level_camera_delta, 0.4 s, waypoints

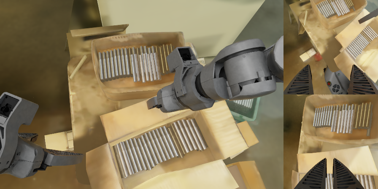R 56 641 186, -34 93 9, 92 31 25, 19. L -181 572 58, 23 96 13, 91 -17 -38, 119. Base. Camera 1508, 3 95 32, 100 -3 0

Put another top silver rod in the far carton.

R466512370483487514499 L500500500 B500500500
